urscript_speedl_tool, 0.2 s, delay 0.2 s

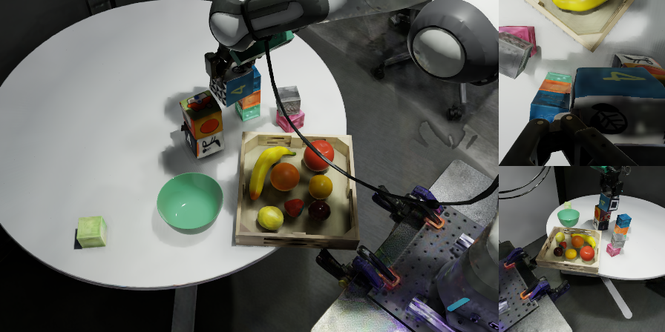R -35 872 839, -4 100 0, -83 -3 -56, 71. Camera 1110, 0 83 56, 100 0 0

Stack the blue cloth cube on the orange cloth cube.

speedl(in_tool([-0.045, 0.115, -0.009, 0.03, 0.00, 0.13]), a=5)
rq_move(164)
